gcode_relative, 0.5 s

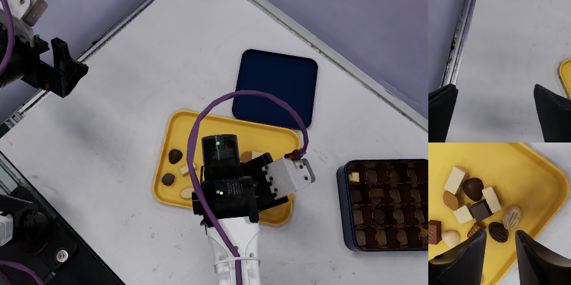R 365 18 76, 51 -19 -84, -44 -89 -7, 32. L 293 421 223, 84 17 -51, 20 -98 0, 86. Camera 247 -6 762, 19 20 -96, 68 -73 -2

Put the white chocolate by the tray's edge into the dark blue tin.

T1 G91 G1 X0.3 Y-0.5 Z-0.4 A0.2 B-0.2 C-0.1 S31.6
T2 G91 G1 X0.0 Y0.0 Z0.0 A0.0 B0.0 C0.0 S86.4
